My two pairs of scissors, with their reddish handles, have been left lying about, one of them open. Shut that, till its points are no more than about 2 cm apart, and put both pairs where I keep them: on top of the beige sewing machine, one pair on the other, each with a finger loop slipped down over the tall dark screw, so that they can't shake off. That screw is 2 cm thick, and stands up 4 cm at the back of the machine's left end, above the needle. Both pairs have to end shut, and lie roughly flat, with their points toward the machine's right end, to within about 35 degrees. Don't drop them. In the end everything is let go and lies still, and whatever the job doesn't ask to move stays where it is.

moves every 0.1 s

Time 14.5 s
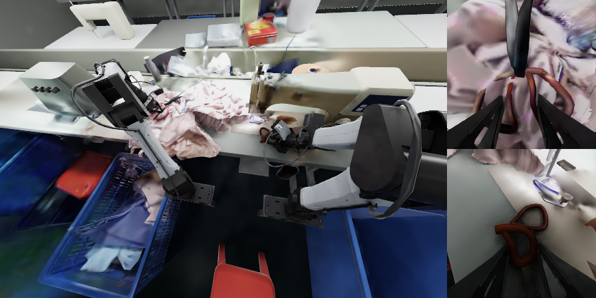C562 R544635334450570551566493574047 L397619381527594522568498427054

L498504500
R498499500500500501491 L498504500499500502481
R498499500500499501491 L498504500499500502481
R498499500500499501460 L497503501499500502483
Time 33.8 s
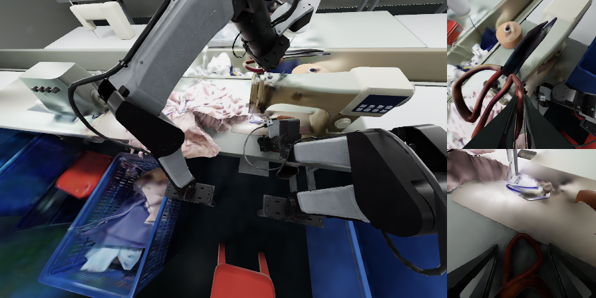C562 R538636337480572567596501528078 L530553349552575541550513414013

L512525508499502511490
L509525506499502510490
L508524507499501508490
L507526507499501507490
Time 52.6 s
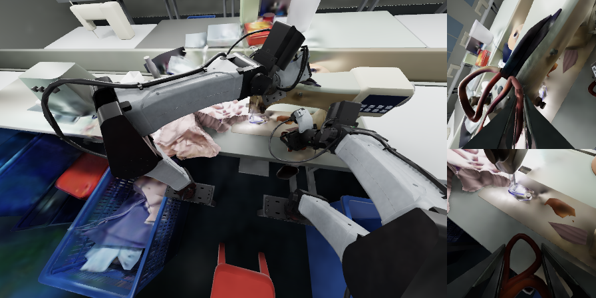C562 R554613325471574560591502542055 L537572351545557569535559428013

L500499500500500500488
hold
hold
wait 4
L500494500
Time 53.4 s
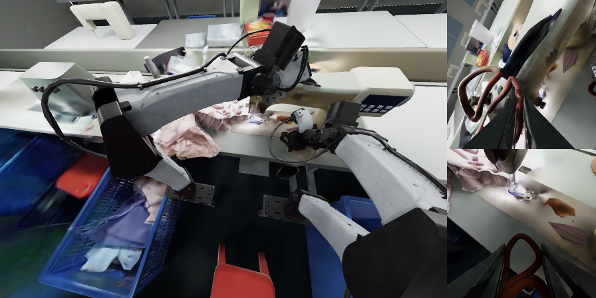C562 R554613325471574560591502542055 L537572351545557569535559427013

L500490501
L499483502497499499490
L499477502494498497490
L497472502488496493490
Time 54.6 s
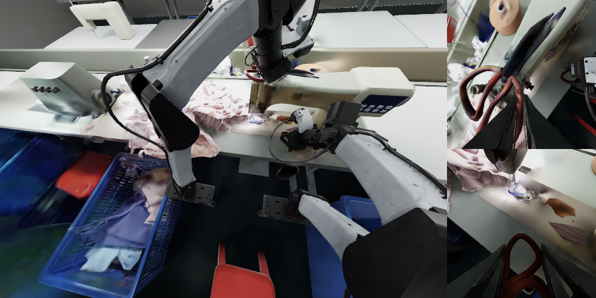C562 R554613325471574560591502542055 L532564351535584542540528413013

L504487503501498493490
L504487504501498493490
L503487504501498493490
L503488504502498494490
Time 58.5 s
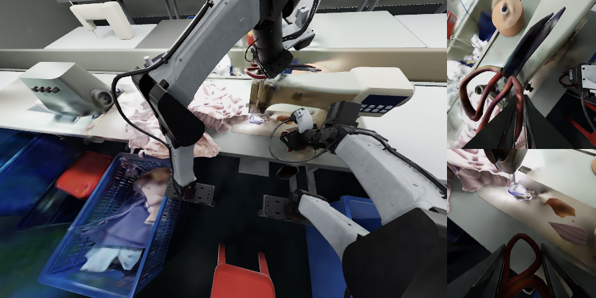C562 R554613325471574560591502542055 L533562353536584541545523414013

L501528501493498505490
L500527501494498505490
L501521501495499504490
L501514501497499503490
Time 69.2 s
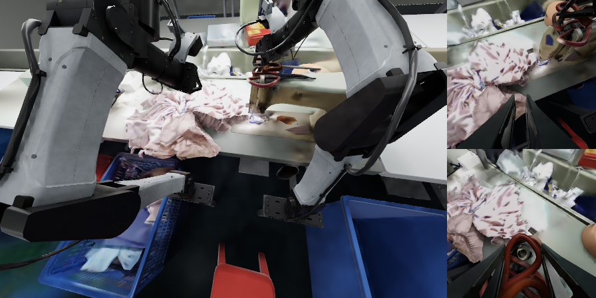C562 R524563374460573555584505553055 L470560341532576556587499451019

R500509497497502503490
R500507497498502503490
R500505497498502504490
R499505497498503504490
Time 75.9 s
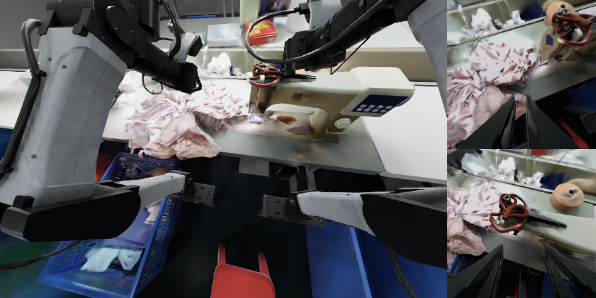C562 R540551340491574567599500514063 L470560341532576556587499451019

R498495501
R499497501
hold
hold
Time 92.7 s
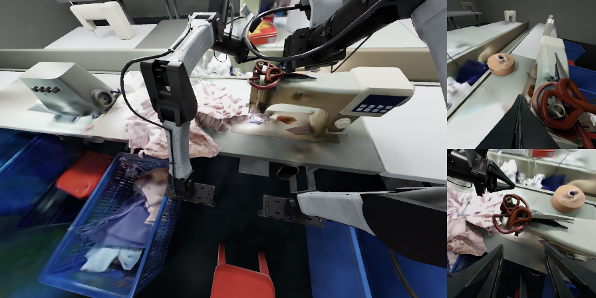C562 R539549340490573567599501514063 L527563386590541512518490402000

L498477484507494509500
L501480484506496506500
L500479484506496505500
L500479482505496505500
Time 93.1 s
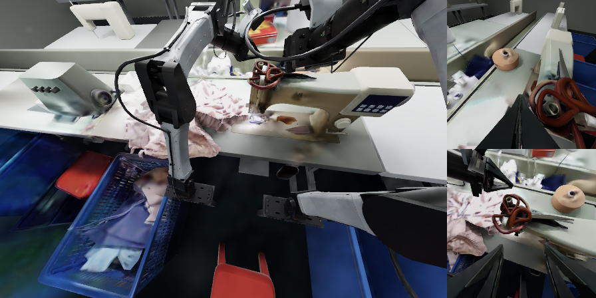C562 R539549340490573567599501514063 L526562384586548519524494403000

L499480479503496506500
L500482481503497504500
L501483485503499502500
L502484487503500500500
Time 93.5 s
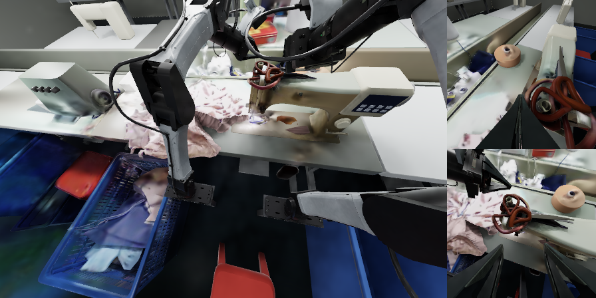C562 R539549340490573567599501514063 L525561382582553522528496404000

L503484487
L504483487503501499500
L504483487503501499500
L503485488502501499500
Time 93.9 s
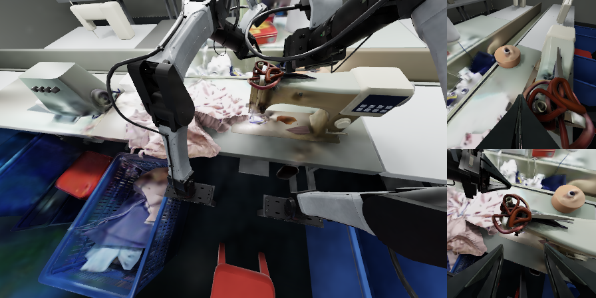C562 R539549340490573567599501514063 L526559381582552523528498404000

L501491492
L500499497
L501504500
L501505500
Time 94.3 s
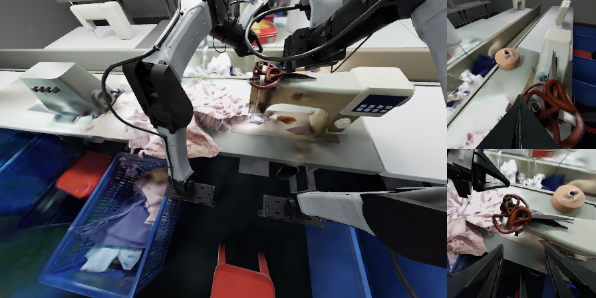C562 R539549340490573567599501514063 L526556379582552523527499404000

L501504501
L501504501
L501504501
L501503501
L500503502
L500503502
L500503502
L501508502
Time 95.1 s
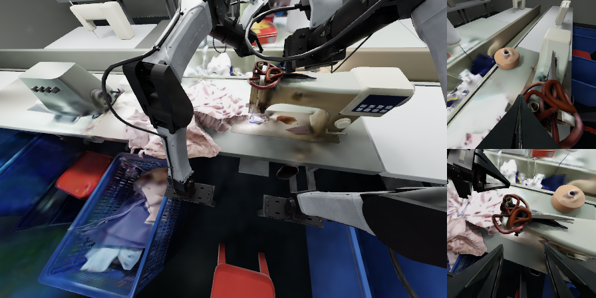C562 R539549340490573567599501514063 L526556379582552523528499404000

L501512502
L501515502
L500513500
L500508499
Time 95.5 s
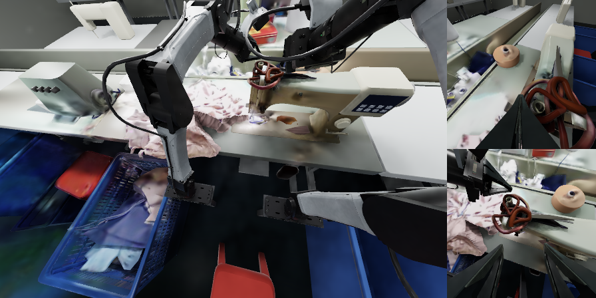C562 R539549340490573567599501514063 L526562380582553522528497404000

L499505498
L499501497
L499499496
L498500495
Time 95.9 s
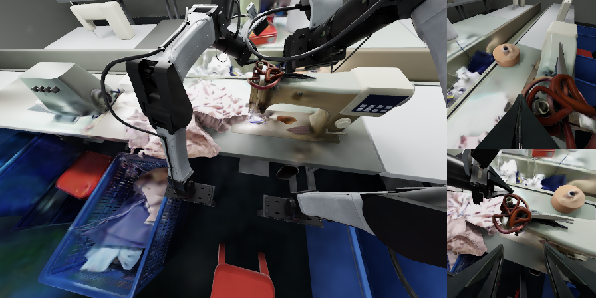C562 R539549340490573567599501514063 L526564380582552522528498404000

L499502496
L499502496
L499502496
L499502496
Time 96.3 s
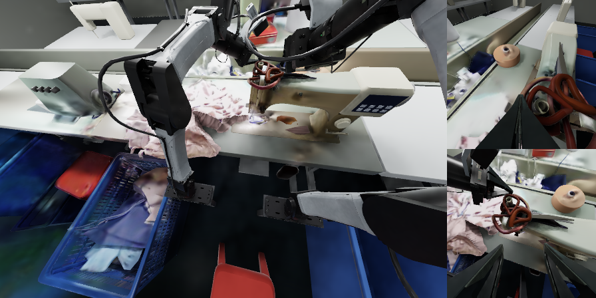C562 R539549340490573567599501514063 L526564380582552523528499404000

L499502496
L499502496
L499502496
L499502497
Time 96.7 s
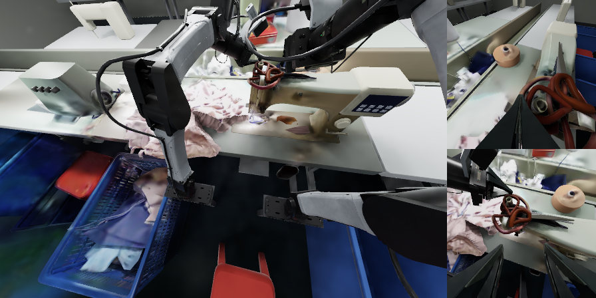C562 R539549340490573567599501514063 L526564380582552523528499404000

L500502498
L500501499
hold
L500503499
L500504499
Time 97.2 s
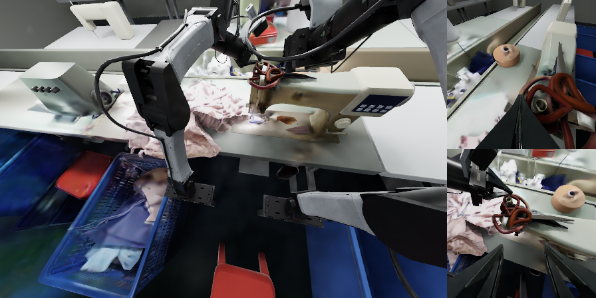C562 R539549340490573567599501514063 L526565380582552523528499404000

L500506499
L500508499
L500509499
L500511499
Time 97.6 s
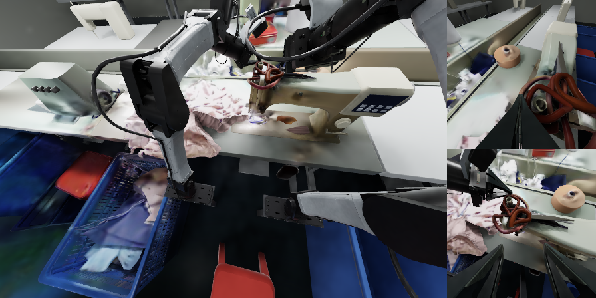C562 R539549340490573567599501514063 L526565380583551524528500404000

L500511499
L500510499
L500510499
L500510499
L500510499
L501509500
L501508500
L501508500
L501508500
L501508500
L501508500
L501508500
L501508500
L501507500
L501507500
L501507500
L501507500
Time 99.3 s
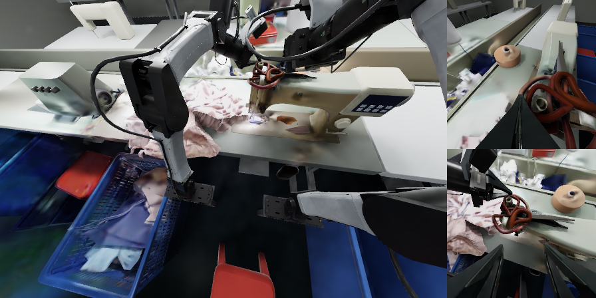C562 R539549340490573567599501514063 L526565380583551524528501404000

L501507500
L501507500
L501507500
L501507500
L499507500
L498508500
L497509500
L495510500497501500500
L494511500497501500500
L493512501497501501500
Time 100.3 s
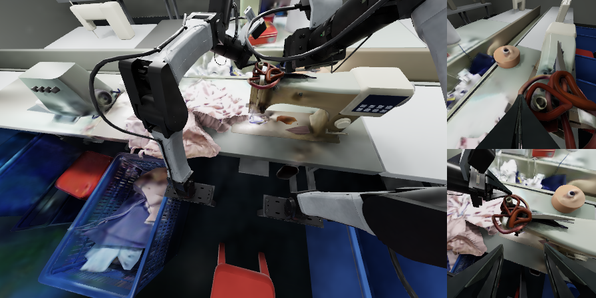C562 R539549340490573567599501514063 L525565379584550523527500404000

L492512501497501501500
L492513502497500502500
L493512502497500502500
L494512502498500503500
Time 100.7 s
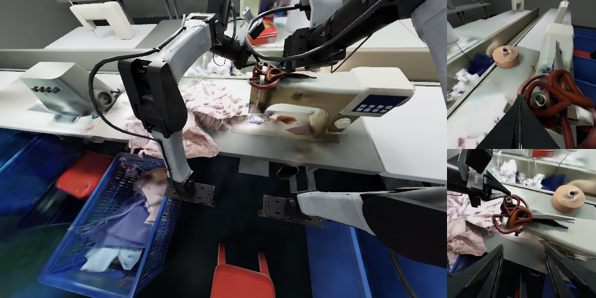C562 R539549340490573567599501514063 L525565379584549522526498404000

L494512503498500503500
L495512503498499503500
L495512503498499503500
L495512503498499503500
L495512503498499503500
L495512503498499503500
L495512503498499503500
L495512503498499503500
L495512503498499503500
L495512503498499503500
L495512503498499503500
L495514503498499503500
L495515504498499503500
L495517504498499504500
L495519504498498504500
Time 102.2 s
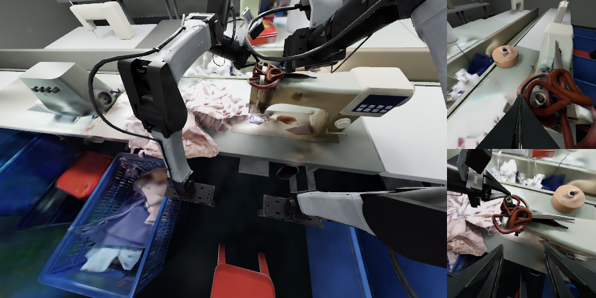C562 R539549340490573567599501514063 L524565379584549522526498403000

L495521504498498504500
L495523504498498505500
L495524505498498505500
L495524505498498505500
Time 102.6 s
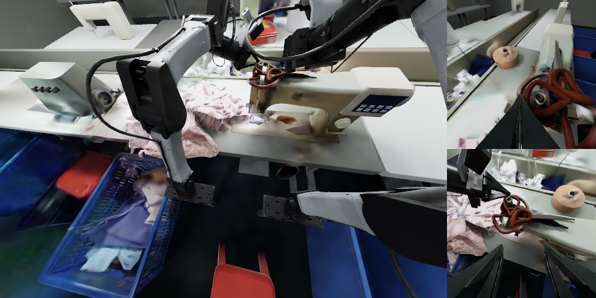C562 R539549340490573567599501514063 L524565379585548523526500403000

L495524505497498506500
L495524505497498506500
L495524505497498506500
L495525504496498506500
L495525505496498506500
L495525505496498506500
L495525504496498506500
L495525504496498506500
L495525504496498506500
L495525504496498506500
L495525504496498506500
L495525504496498506500
L495525504496498506500
L500500500500500500500
hold
L499502500
L499502500
L499500501
L499498502
L498494503
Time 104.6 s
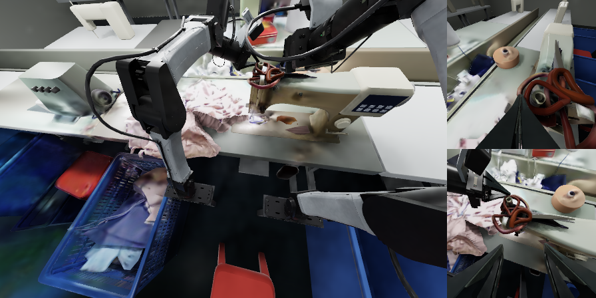C562 R539549340490573567599501514063 L524566379584549523526500403000

L498490505
L497482507500500501514
L497474509501500501506
L491466507503501500512
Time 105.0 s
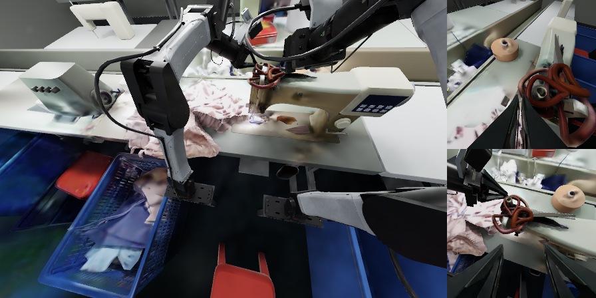C562 R539549340490573567599501514063 L522567379580557519529491405009

L487457506508502497509
L481453504511502496532
L481454502512503495526
L481460504512502495512
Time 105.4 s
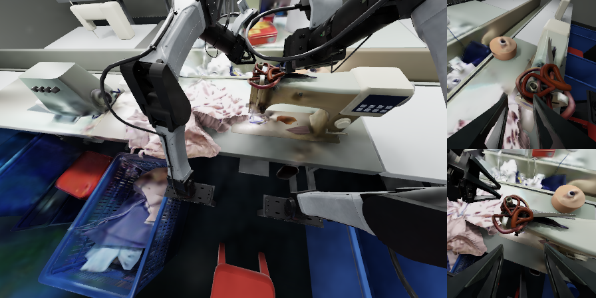C562 R539549340490573567599501514063 L517561377580558517528489405041

L482466507512501495500
L484469506512501496519
L485468505512501496519
L487467504512501496509
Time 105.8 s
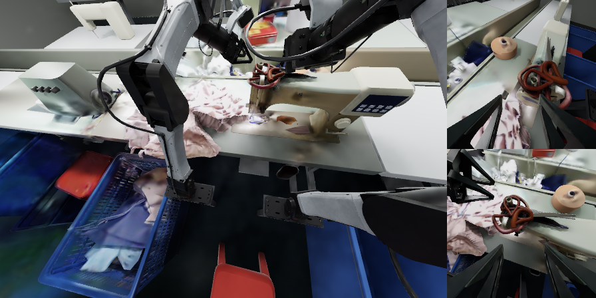C562 R539549340490573567599501514063 L514559377580557517528489405060

L487467504512501496500
L487467504512501496500
L487467505512501496500
L489469506512501496500
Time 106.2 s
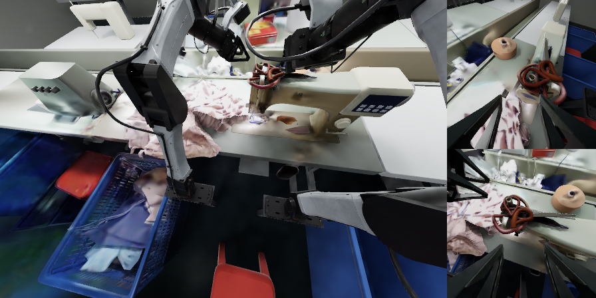C562 R539549340490573567599501514063 L511557376581557517527489404060

L492472507512500496500
L494477507511500497500
L495478507510500497500
L495478507510500497500
L495478507511500497500
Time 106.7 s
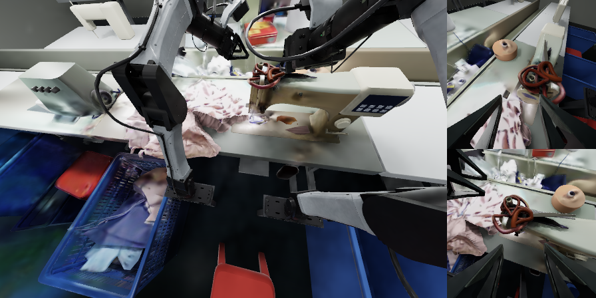C562 R539549340490573567599501514063 L510555376581555518527492404060

L495481506509500497500
L497486502506500498500
L499489500504501499500
L500491499503501499500
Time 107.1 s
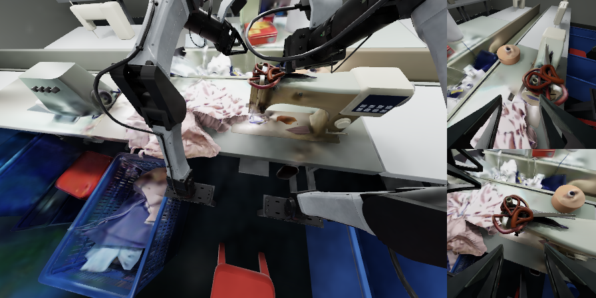C562 R539549340490573567599501514063 L509550378582552522527497404060

L500496499
L499503500
L499503500
L499503500
L500503500
L500503499
L500503499
L500503499
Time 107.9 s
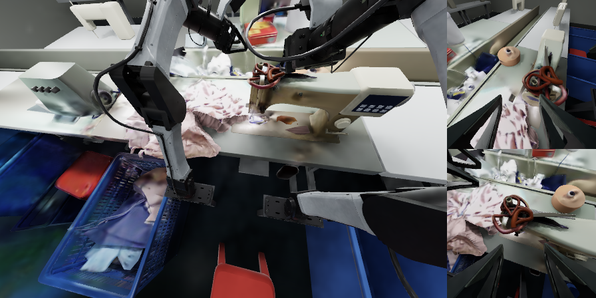C562 R539549340490573567599501514063 L509550378583552522526498404060

L500503500
hold
hold
hold
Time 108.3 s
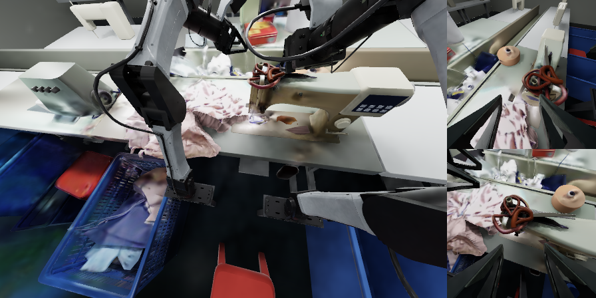C562 R539549340490573567599501514063 L509550378583552521526498404060

hold
hold
hold
hold
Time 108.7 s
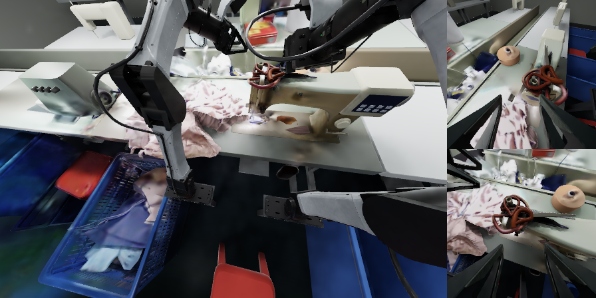C562 R539549340490573567599501514063 L509550378583552521526498404060

hold
hold
hold
hold
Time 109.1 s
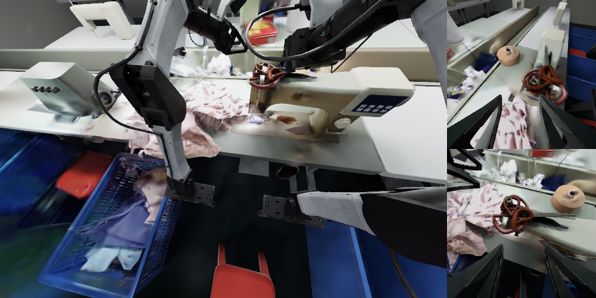C562 R539549340490573567599501514063 L509550378583552521526498404060

done
